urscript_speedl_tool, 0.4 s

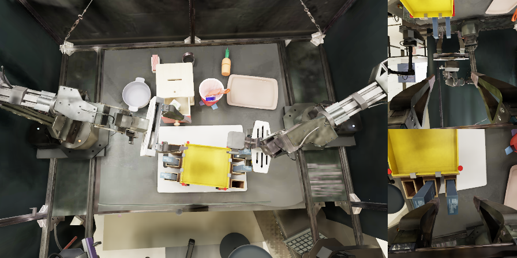R 178 735 113, -24 97 5, 11 -2 99, 62. L -20 582 133, 86 50 -9, 10 1 99, 65. Camera 925, 0 97 25, 100 0 0

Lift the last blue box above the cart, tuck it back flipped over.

speedl(in_tool([0.022, 0.003, -0.136, -0.01, 0.00, 0.01]), a=5) # right
rq_move(0) # right
speedl(in_tool([0.000, 0.000, 0.000, 0.00, 0.00, 0.00]), a=5) # left
rq_move(1) # left
